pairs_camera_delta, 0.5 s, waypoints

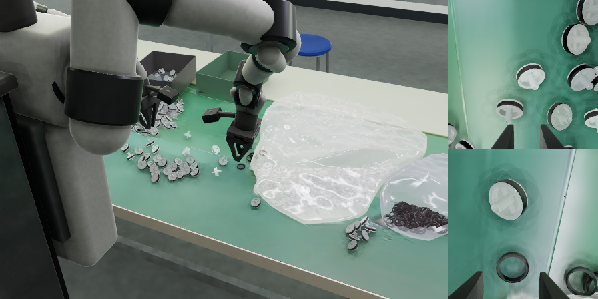R 39 11 1160, -14 81 57, 31 -51 80, 31. L -204 -68 1201, 16 86 49, -45 50 -74, 14. Camera 692, 0 -83 -55

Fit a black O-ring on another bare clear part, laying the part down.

R: position x=+0 y=+2 z=+6 rotation rx=-1.3 ry=+2.9 rz=-7.6 grip=+1 | L: position x=+0 y=+0 z=+0 rotation rx=+0.1 ry=+0.0 rz=+0.0 grip=+1
